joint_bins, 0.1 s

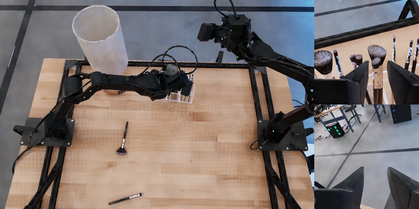R joints -45 85 68 -4 15 30, 359 -158 301, 83 46 -32, 33 -86 -38, 25. L joints 14 122 96 -25 -37 -44, 218 -41 133, 70 -35 -63, -39 -92 9, 20. Camera -326 35 1025, 42 0 -91, 2 -100 1

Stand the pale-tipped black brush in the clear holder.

128 128 128 128 128 128 81 127 126 128 125 127 127 67
